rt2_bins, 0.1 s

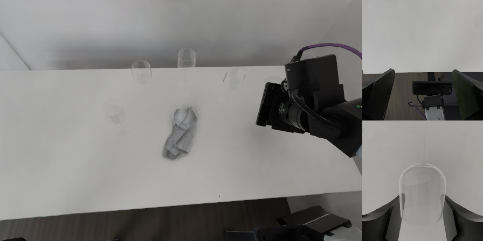R 292 -272 112, 63 -16 -76, -25 -97 -1, 56. L 273 357 299, 45 0 -89, 0 -100 0, 87. Camera 51 0 563, 48 -7 -88, -7 -100 4

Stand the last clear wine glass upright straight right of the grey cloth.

0 128 128 128 128 128 128 212 128 128 128 128 128 128 0
